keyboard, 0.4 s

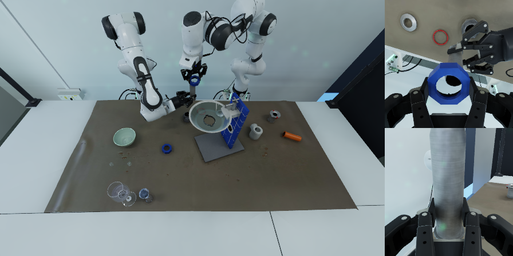R 18 682 765, 84 -5 55, 55 3 -84, 37. L 23 557 744, 6 97 23, -95 12 -27, 60. Camera 878, 2 81 59, 100 -2 0

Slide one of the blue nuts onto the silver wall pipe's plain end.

R> r1 x37 L> s1 x41
